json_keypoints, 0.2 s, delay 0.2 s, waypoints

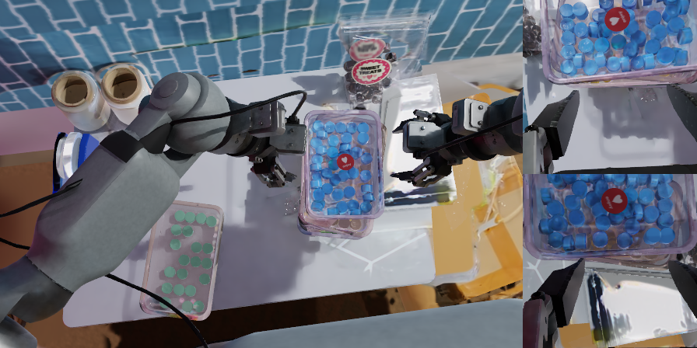R 351 -211 209, 15 42 -89, 98 -17 9, 71. L 370 -46 207, 1 -45 -89, -99 14 -8, 70. Camera 110 36 1221, 22 -3 -97, -12 -99 0
{"right": {"points": [332.7, -261.1, 316.1, 306.1, -203.0, 204.9, 395.3, -218.1, 212.7]}, "left": {"points": [368.5, 7.3, 314.1, 325.1, -40.1, 203.1, 414.3, -52.6, 210.4]}}

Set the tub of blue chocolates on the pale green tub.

{"right": {"points": [333.1, -263.7, 307.6, 306.5, -205.7, 196.5, 394.8, -220.3, 204.0]}, "left": {"points": [370.2, 4.1, 305.6, 327.7, -43.4, 194.5, 416.2, -55.4, 201.9]}}
